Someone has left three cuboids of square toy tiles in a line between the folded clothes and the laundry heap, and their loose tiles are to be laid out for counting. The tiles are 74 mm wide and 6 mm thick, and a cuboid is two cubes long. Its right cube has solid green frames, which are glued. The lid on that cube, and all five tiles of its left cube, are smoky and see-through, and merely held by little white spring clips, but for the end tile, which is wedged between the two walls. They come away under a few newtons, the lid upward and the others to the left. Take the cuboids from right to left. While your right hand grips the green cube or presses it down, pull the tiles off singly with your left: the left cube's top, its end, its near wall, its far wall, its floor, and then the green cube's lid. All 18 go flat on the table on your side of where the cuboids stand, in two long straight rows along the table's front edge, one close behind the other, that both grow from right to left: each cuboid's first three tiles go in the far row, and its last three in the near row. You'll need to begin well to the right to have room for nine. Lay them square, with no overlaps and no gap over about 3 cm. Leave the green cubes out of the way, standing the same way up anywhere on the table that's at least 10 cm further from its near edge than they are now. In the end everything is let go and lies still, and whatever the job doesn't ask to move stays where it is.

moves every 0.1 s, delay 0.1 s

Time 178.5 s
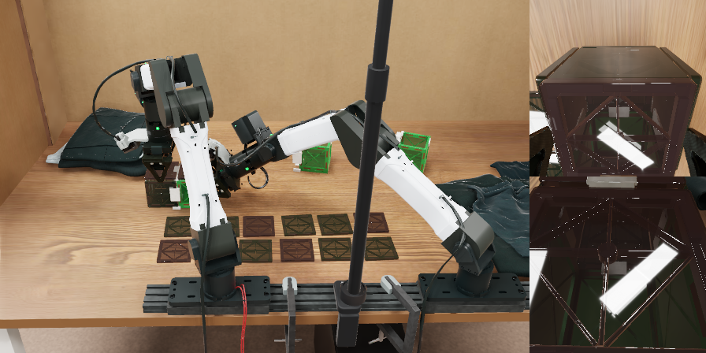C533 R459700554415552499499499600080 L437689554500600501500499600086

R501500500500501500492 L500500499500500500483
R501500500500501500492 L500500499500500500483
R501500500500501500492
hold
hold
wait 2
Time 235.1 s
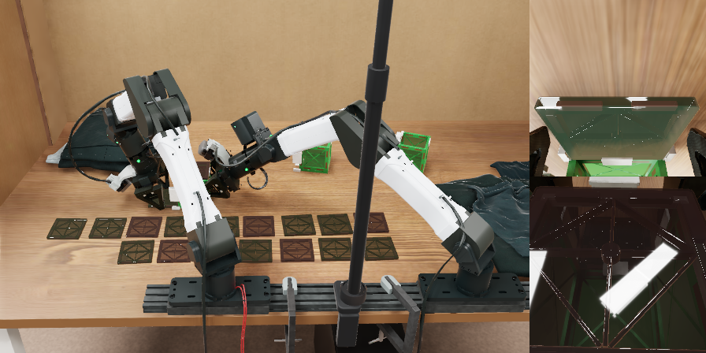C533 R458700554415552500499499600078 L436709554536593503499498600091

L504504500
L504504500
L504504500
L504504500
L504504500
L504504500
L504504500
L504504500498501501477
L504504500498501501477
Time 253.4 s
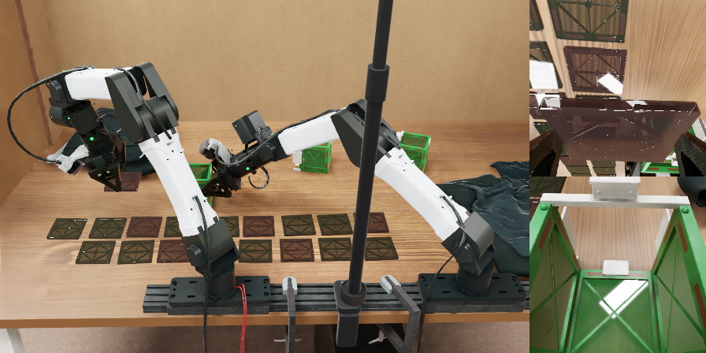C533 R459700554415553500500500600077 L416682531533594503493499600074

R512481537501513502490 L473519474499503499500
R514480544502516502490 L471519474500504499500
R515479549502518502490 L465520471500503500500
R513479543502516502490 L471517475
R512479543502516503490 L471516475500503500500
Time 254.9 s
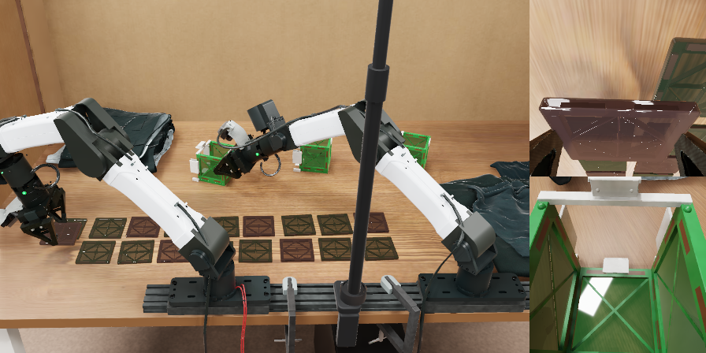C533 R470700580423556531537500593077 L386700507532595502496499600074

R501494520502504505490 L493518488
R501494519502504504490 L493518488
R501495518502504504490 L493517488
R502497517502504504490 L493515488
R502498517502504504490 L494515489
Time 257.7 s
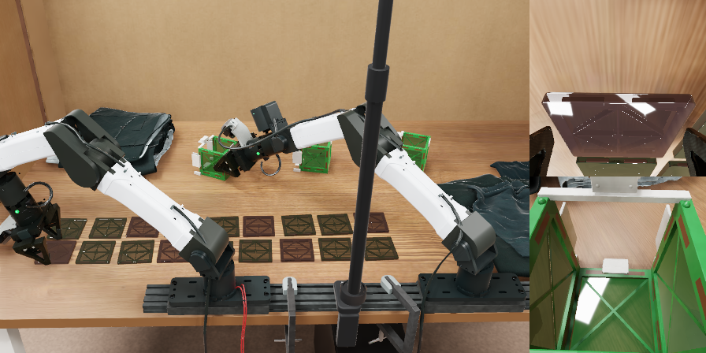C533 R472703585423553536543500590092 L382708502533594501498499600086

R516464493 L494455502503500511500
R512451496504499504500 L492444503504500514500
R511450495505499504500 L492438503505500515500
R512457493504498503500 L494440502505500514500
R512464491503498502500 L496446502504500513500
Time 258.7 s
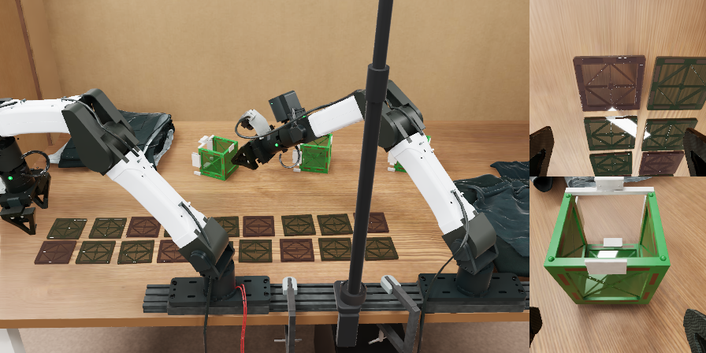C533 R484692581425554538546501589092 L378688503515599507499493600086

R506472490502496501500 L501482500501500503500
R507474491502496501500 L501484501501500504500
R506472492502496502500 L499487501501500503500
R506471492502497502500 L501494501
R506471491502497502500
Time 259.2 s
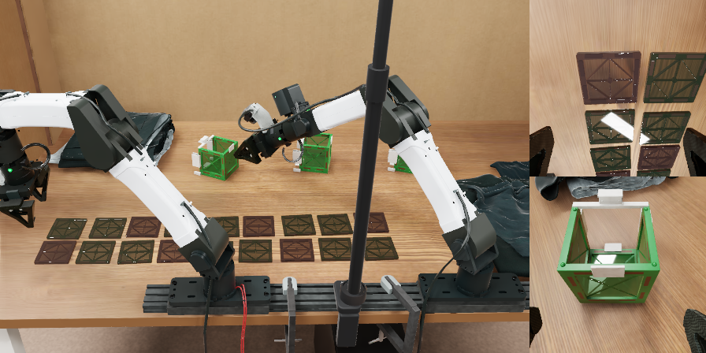C533 R486688580425554538546501589092 L378683503511599508499492600086

R505472491502497502500 L501504500
R505474492502497502500 L501504500
R504477493502497501500 L501504500
R504480493502497501500 L501504500
R502481493502496502500 L501504500
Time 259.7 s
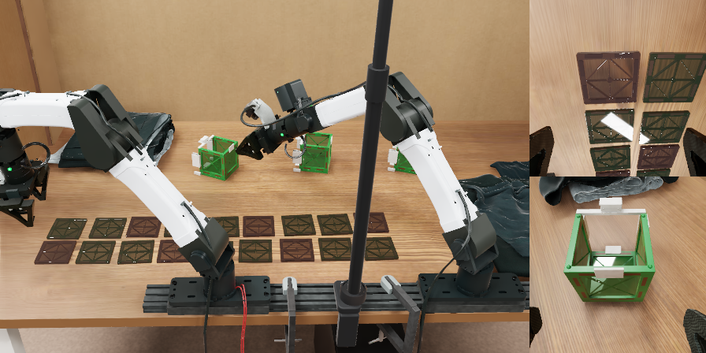C533 R487685580425554538546501589092 L378682503511599508499492600086

R502480493503496502500 L501504500
R502480493503496502500 L501504499
R502480494503497502500 L501504499
R500480496503497502500 L501503500
R500487497 L501503500
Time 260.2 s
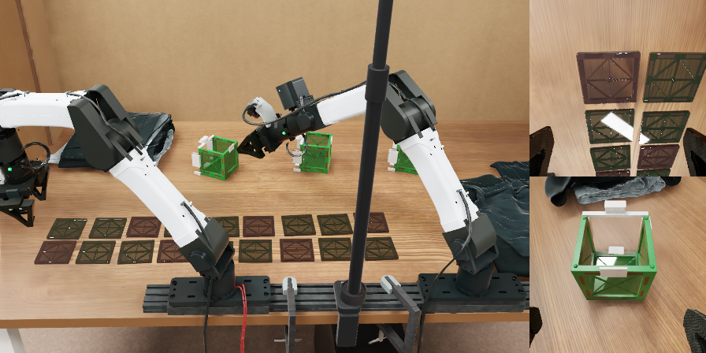C533 R487682579424553537544500590092 L378682503511599508499492600086

R500497498 L501503500
R501504499 L500503500
R501505499 L500503500
R500504500 L500503500
R500503500 L500503500
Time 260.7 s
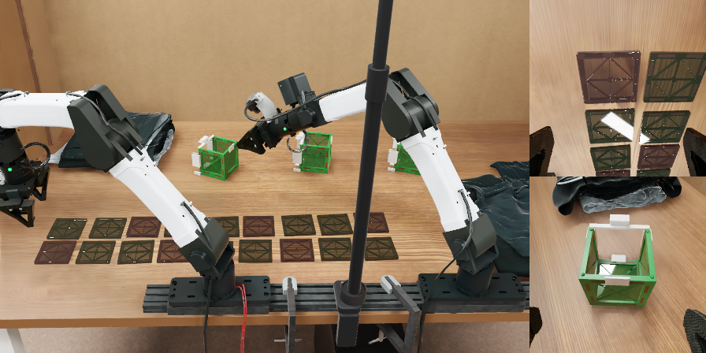C533 R487679578423552537542499591092 L378683503512599508499492600086

R500502501
R500502500
R500502501
R500502501
R500502500
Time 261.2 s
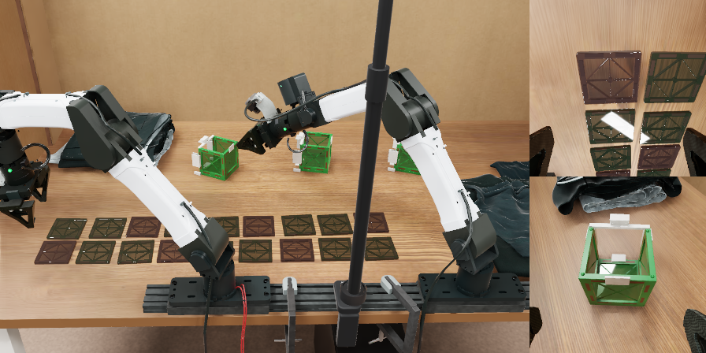C533 R487679578423552537542499591092 L378683503512599508499492600086

R500502501
R500502501
hold
hold
hold
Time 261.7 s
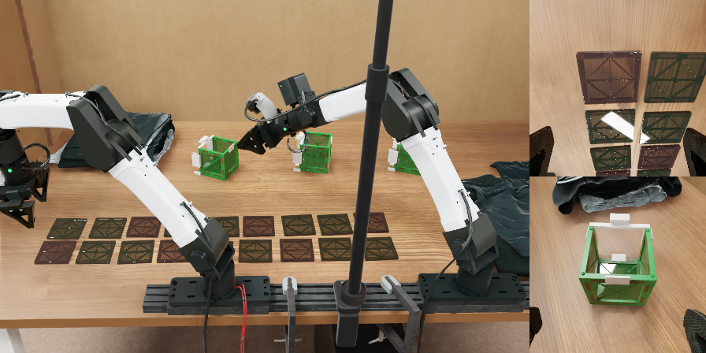C533 R487679578423552537542499591092 L378683503512599508499492600086

hold
hold
hold
hold
hold
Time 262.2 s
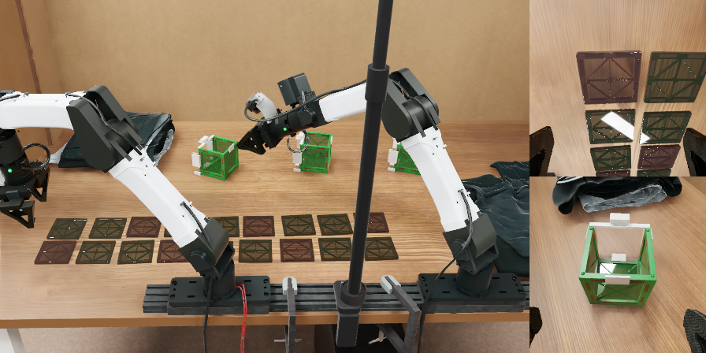C533 R487679578423552537542499591092 L378683503512599508499492600086

done
